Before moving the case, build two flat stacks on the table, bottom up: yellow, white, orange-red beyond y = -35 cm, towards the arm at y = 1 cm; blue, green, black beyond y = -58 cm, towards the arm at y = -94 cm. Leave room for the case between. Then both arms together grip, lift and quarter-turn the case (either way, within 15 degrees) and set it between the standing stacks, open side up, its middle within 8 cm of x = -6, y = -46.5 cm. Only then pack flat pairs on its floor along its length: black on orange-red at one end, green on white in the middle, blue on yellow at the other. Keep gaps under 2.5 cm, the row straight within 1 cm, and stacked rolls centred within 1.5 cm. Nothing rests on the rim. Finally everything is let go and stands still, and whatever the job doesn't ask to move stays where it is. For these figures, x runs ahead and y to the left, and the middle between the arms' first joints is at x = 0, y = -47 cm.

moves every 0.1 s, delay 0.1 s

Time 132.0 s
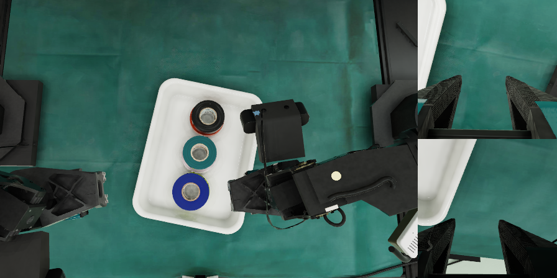C580 R529634251501600501599498515037 L449624248501600500401501485037

R508493499
R508493499
R509493499
R507494500
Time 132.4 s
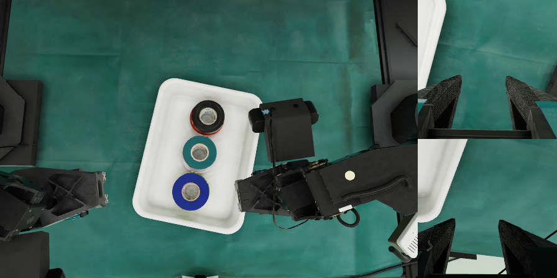C580 R531633251501600501599499515037 L449624248501600500401501485037

R505496500
R502498499
R501498499
R501498499
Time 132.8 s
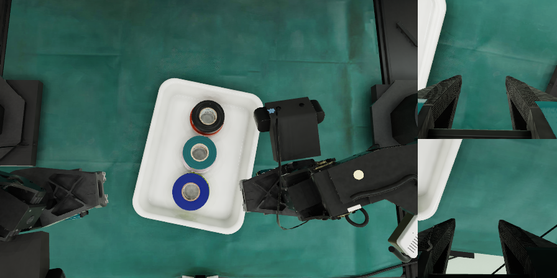C580 R532632251501600501599499515037 L449624248501600500401501485037

R501498499
R501498499
hold
hold
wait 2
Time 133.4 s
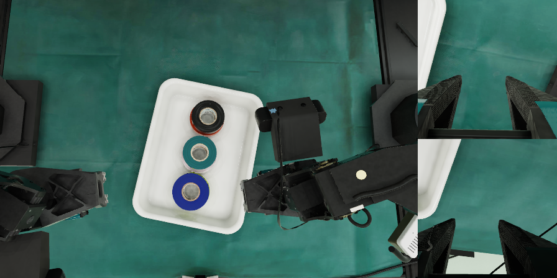C580 R533632251501600501599499515037 L449624248501600500401501485037

hold
hold
hold
hold
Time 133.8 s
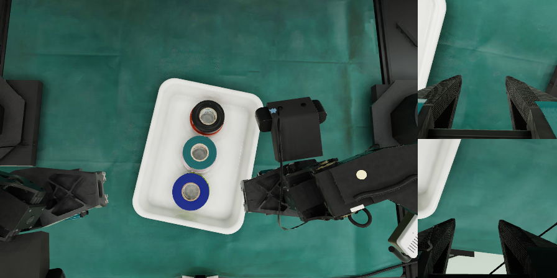C580 R533632251501600500599499515037 L449624248501600500401501485037

hold
hold
hold
hold
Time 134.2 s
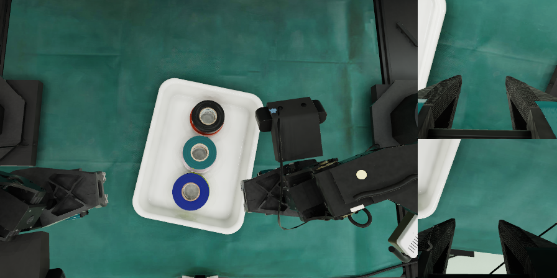C580 R533632251501600501599499515037 L449624248501600500401501485037

done
